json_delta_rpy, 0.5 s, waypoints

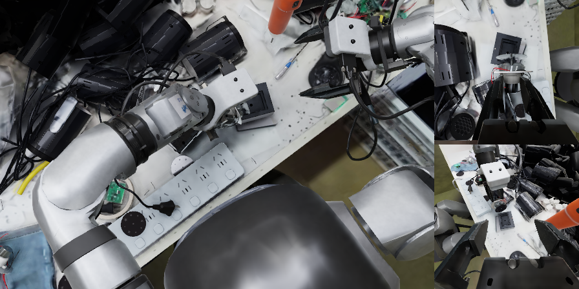R 211 -216 188, 39 71 -59, 88 -47 2, 79. L 234 -88 90, -5 -45 -89, -100 7 2, 24. Camera 101 14 761, 14 -9 -99, -53 -85 0

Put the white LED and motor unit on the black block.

{"right": {"position": {"x": -4.6, "y": -7.6, "z": 4.9}, "rotation": {"roll": 1.4, "pitch": 0.3, "yaw": -1.4}, "grip": 1.00}, "left": {"position": {"x": 3.7, "y": -6.2, "z": -2.0}, "rotation": {"roll": -0.1, "pitch": -0.8, "yaw": 0.6}, "grip": 0.23}}
